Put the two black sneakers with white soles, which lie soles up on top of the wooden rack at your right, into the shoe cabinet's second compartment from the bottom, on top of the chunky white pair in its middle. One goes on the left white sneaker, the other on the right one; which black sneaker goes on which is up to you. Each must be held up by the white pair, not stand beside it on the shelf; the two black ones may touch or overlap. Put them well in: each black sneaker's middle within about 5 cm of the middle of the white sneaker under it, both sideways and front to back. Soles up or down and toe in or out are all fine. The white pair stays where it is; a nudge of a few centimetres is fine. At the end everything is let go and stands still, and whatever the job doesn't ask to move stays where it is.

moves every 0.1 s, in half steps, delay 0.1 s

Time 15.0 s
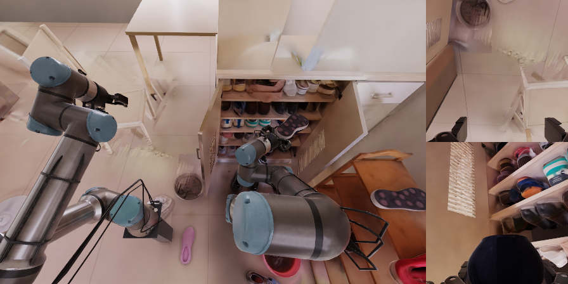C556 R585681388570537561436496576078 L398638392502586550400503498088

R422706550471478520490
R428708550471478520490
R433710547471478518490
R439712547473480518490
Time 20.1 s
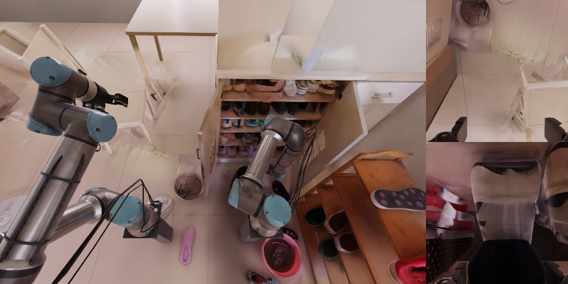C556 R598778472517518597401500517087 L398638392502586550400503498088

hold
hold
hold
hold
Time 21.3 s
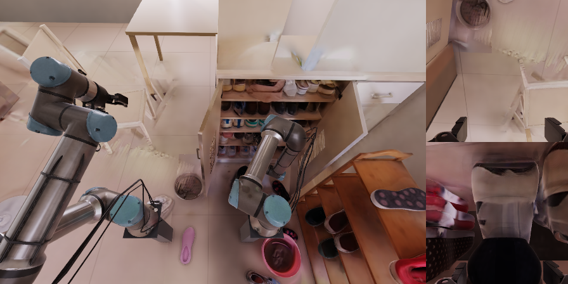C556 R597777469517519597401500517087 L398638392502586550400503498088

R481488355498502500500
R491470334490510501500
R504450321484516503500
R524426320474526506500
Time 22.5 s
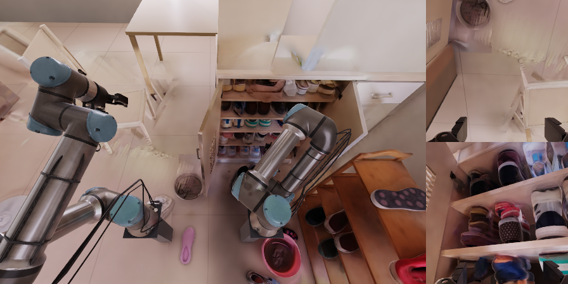C556 R612746413546548574414505551087 L398638392502586550400503498088

R593366352472548502500
R593368350476548500500
R595370350478548498500
R595374348482548495500
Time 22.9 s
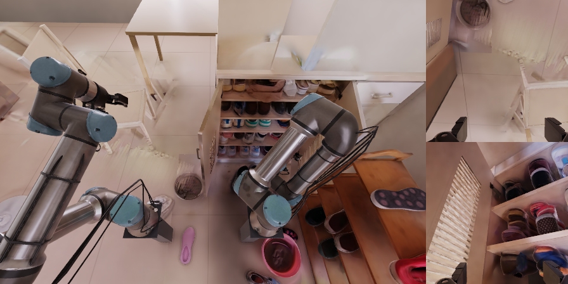C556 R624730395560556558426511566087 L398638392502586550400503498088

R595376346484548495500
R594378344487548493500
R594380342489548493500
R594382342491548493500
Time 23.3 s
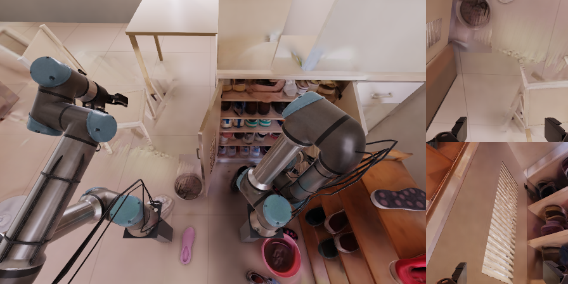C556 R636714377571557541441518578087 L398638392502586550400503498088

R594382340493548492500
R596384340495548492500
R596384340498548494500
R600386342502546496500
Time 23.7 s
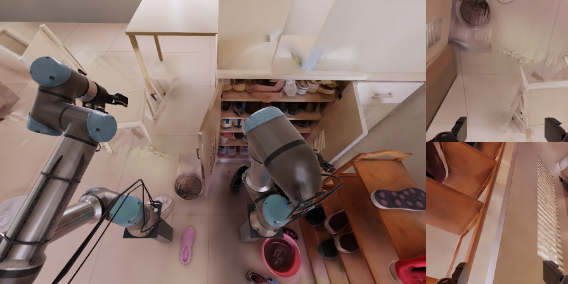C556 R648700358579556524458521588087 L398638392502586550400503498088

R604386344504544498500
R608390345508542501500
R612394345510540503500
R618402344515538507500
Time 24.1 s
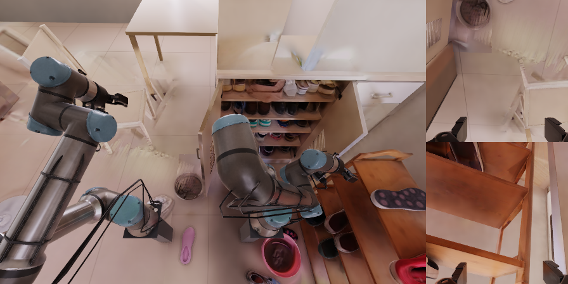C556 R661687340583555510475520595087 L398638392502586550400503498088

R622408344517536509500
R626420344521532512500
R630430344523530514500
R621444354523524514500
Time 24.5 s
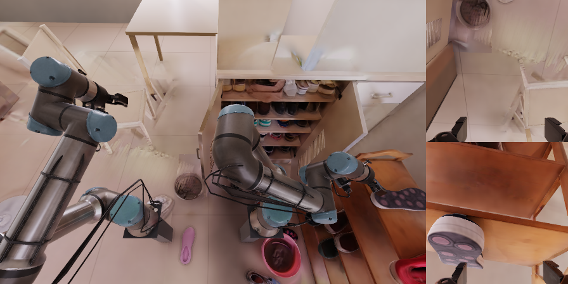C556 R675676321581558502489512599087 L398638392502586550400503498088

R612456367523522514500
R588468395519516511500
R568476419515512509500
R544486446510508505500
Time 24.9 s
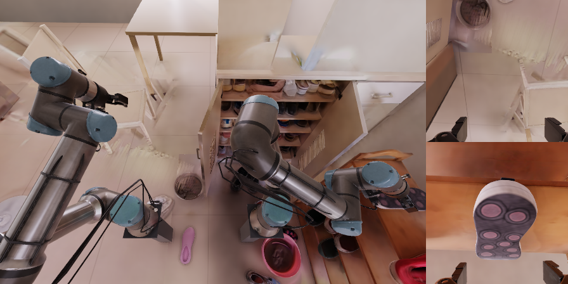C556 R688671306578562501497503600087 L398638392502586550400503498088

R528492468506504504500
R515496483
R507498491
R504500496
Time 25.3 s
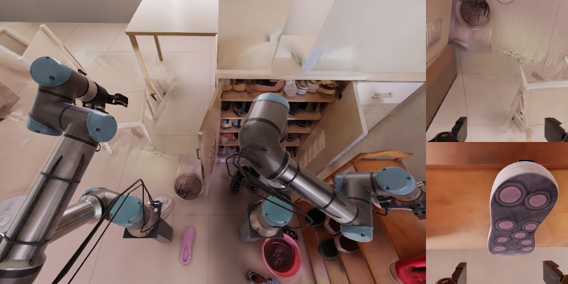C556 R691670303577563501498501600087 L398638392502586550400503498088

R504500498
hold
hold
hold
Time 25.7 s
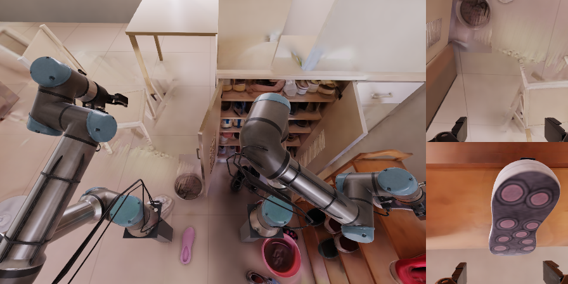C556 R691670302577563501498500600087 L398638392502586550400503498088

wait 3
R490502505500500496500
R483504511499500492500
R462512525501502482500
R443520538502502472500
R443538538501502464500
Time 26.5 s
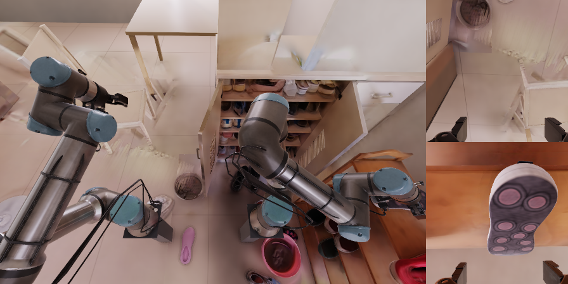C556 R689671304580560501499500600087 L398638392502586550400503498088

R448552534501500458500
R468566525501500458500
R483576515501500462500
R495576510502500468500
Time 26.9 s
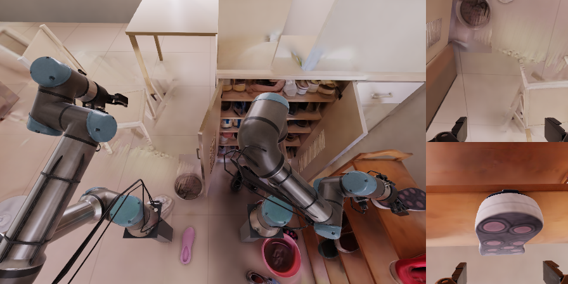C556 R684678308589545501499500600087 L398638392502586550400503498088

R503574508500500474500
R506562506500500480500
R506552504501500486500
R504536502499500490500
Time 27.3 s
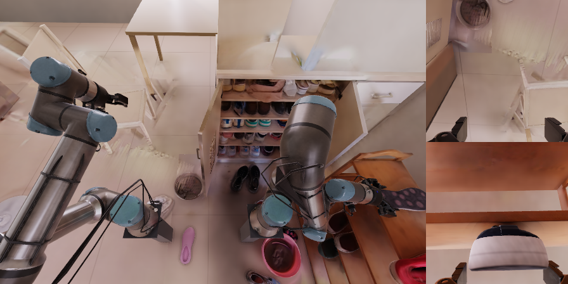C556 R685686308593536501499500600087 L398638392502586550400503498088

R502524502
R500514502
R500508502
hold
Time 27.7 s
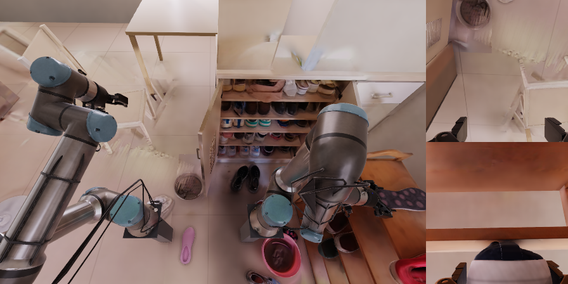C556 R685689308594533501499500600087 L398638392502586550400503498088

hold
hold
hold
R500500500502500500460
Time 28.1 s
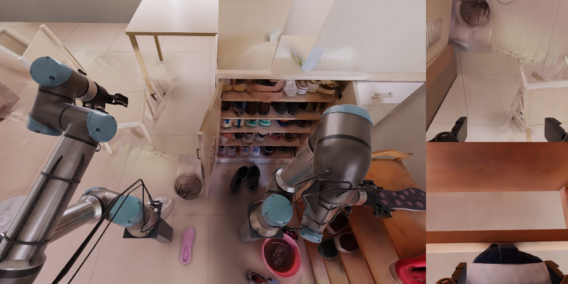C556 R685689309594533501499500600087 L398638392502586550400503498088

R502500500502500500460
R502498500500500500460
hold
R502498498500500500460
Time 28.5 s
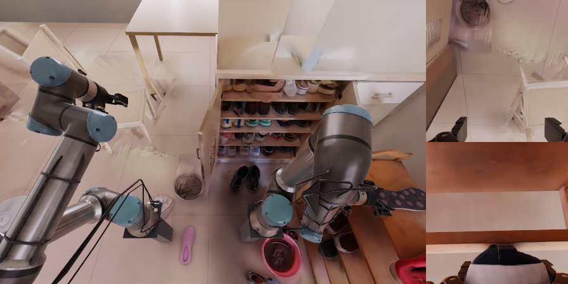C556 R685689309594533501499500600078 L398638392502586550400503498088

R502498498500500500460
R500498500500500500460
hold
hold
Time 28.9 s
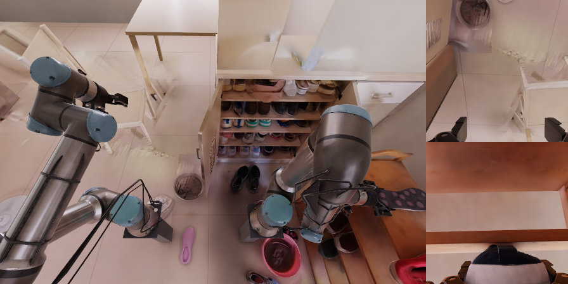C556 R685689308594533501499500600078 L398638392502586550400503498088

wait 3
R498490500
R496478500
R482448505498502502490
R471420510498504504490
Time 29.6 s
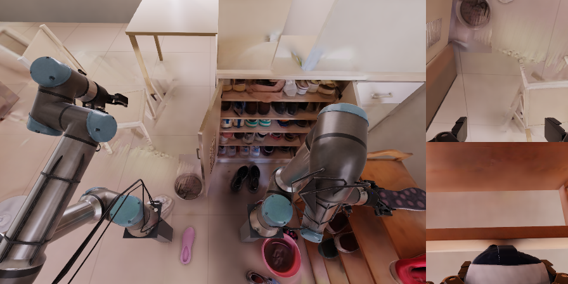C556 R685687309594533501499500600078 L398638392502586550400503498088

R438398531493508509490
R409386549491510511490
R375394570487512517490
R348404584483514519490
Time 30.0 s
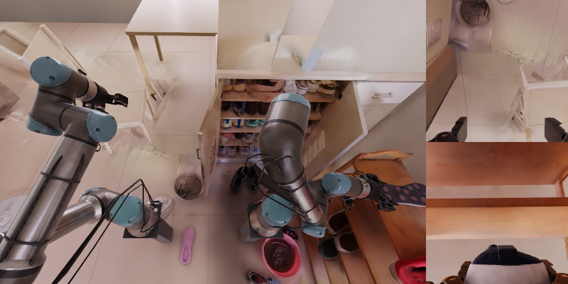C556 R678675313593537497502503600078 L398638392502586550400503498088

R326426592484510523490
R311444595482506523490
R302468591484500523490
R296486590484494523490
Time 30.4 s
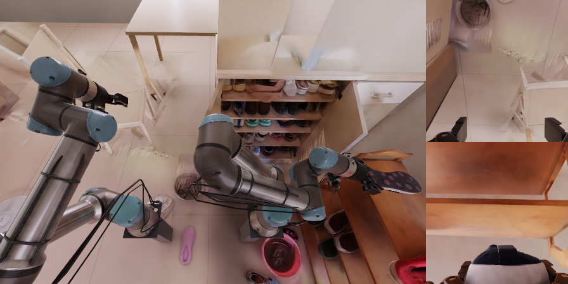C556 R657667325589545491505510599078 L398638392502586550400503498088

R296510586486486521490
R298528582486480521490
R303550579487474519490
R309568579489468519490
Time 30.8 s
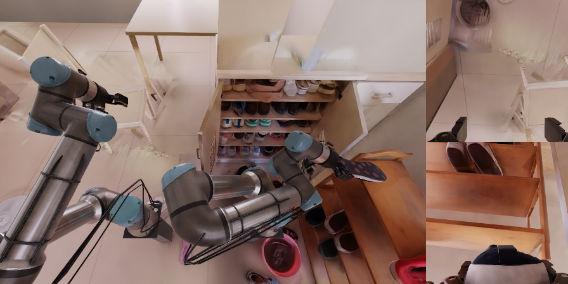C556 R633669336584554494498515599078 L398638392502586550400503498088

R320584580491462517490
R326596584493458517490
R334610589495454516490
R341618596495452518490
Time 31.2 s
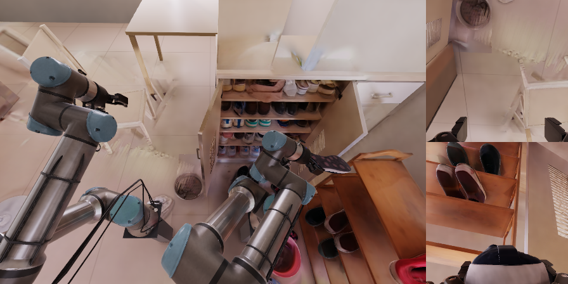C556 R611679347580560505480517597078 L398638392502586550400503498088

R347624602495452518490
R350628606497452518490
R354630609497452516490
R356632613499454516490
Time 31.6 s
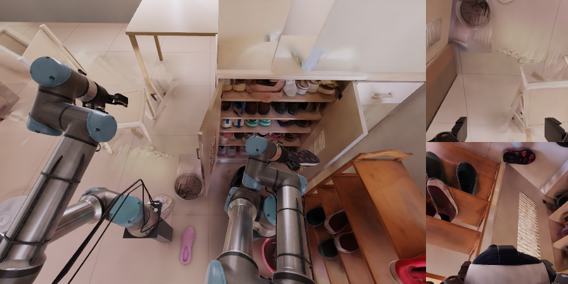C556 R593694360572566520460516590078 L398638392502586550400503498088

R358636615499454516490
R363638617501454516490
R367640617501454516490
R371644618503454514490
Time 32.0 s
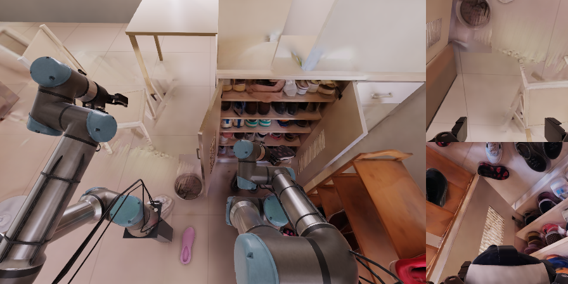C556 R576710374563570534442513581078 L398638392502586550400503498088

R377648618505454512490
R383652617507454512490
R398656614511456507490
R410658613514456505490
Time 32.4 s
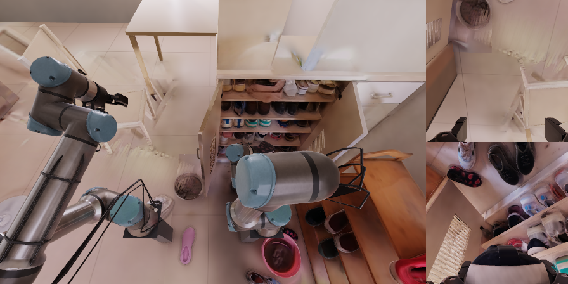C556 R562727389551572546427508568078 L398638392502586550400503498088

R436658605520458500490
R455656598524460496490
R482648582527464492490
R505642568529468488490
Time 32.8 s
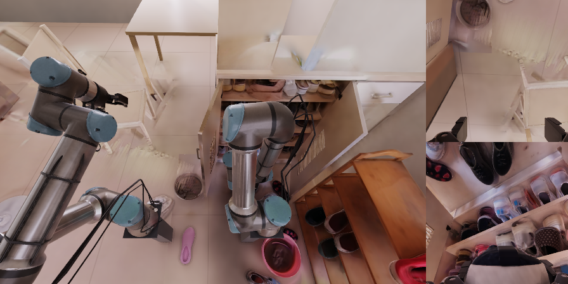C556 R554746403542568560416502555078 L398638392502586550400503498088

R516616549525476488490
R519592535521482488490
R515560519514490493490
R511536509510494495490
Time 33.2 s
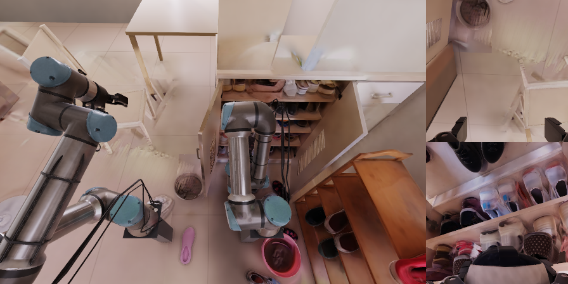C556 R556759409538559571411501546078 L398638392502586550400503498088

R506520504504498498490
R504510500
R502506500
R502504500
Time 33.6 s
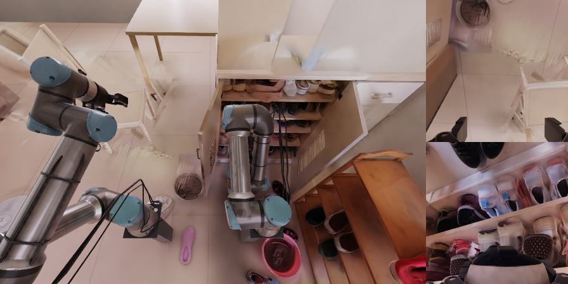C556 R556761410538557573411501546078 L398638392502586550400503498088

hold
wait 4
R505506508504496500490
R509512515508492497490
R523528540516484495490
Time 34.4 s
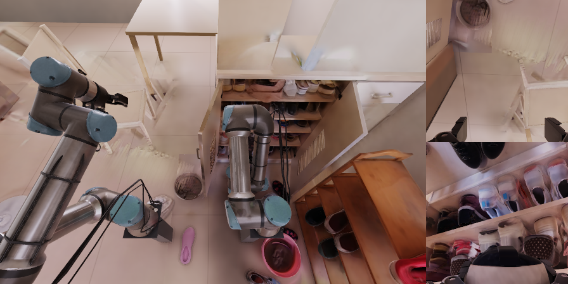C556 R557762410538557573411501545078 L398638392502586550400503498088

R535544562523476492490
R547556585529470490490
R554562602533464489490
R557556614533464489490
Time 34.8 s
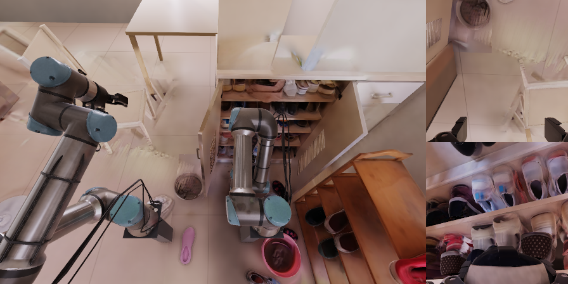C556 R561768418531549582407500536078 L398638392502586550400503498088

R555550620533466489490
R552540626529470492490
R550532629525472492490
R544524627522476494490
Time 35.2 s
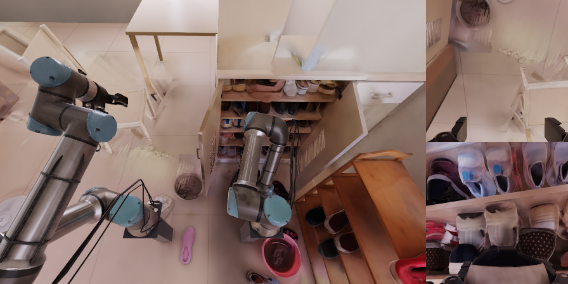C556 R567773433521536591403499523078 L398638392502586550400503498088

R538522627516480497490
R529518620512484497490
R525518612508488499490
R518518603506490500490
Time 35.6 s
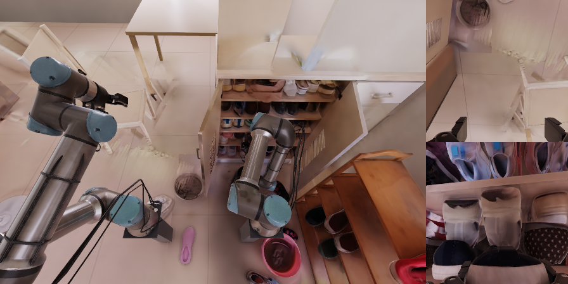C556 R572777448514530594401500515078 L398638392502586550400503498088

R513518593506494500490
R511518585504496500490
R508520580
R503520566
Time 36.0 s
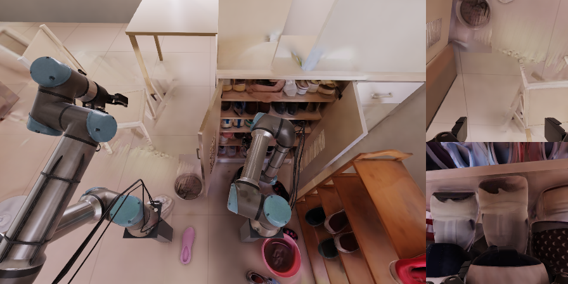C556 R574779459512528595401500512078 L398638392502586550400503498088

R502520556502498500490
R501514538502498500514
R500510526502498500510
R499506514500500500510
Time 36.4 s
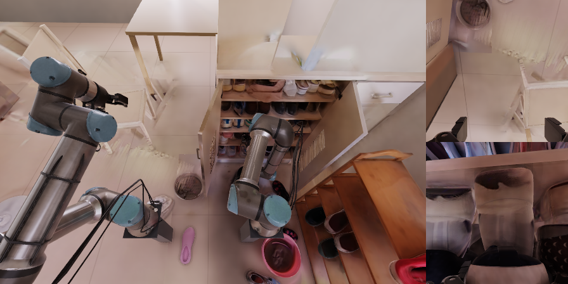C556 R574781465511527596401500512078 L398638392502586550400503498088

R499504508500500500510
R498504504500500500508
hold
hold
